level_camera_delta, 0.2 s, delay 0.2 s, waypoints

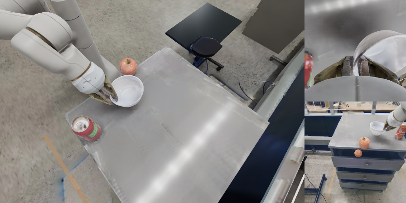R -136 464 244, 47 86 -17, 77 -31 56, 4. Camera 545, 1 89 46, 100 -1 0

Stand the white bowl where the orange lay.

R530490530498500501496
